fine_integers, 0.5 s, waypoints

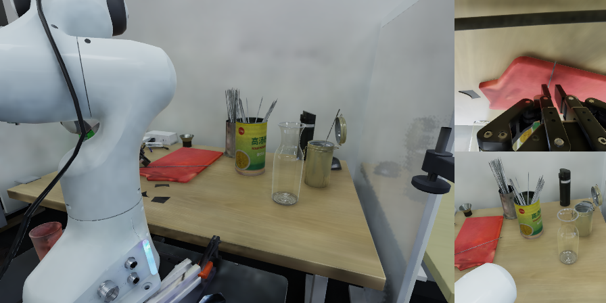R 458 393 36, 33 -60 -73, 88 48 0, 14. Camera -218 -335 386, 85 43 -31, 45 -89 0
45783,39343,3565,12461,21084,-4916,1398

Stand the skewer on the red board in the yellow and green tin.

47343,36288,6441,13109,22190,-4220,1949
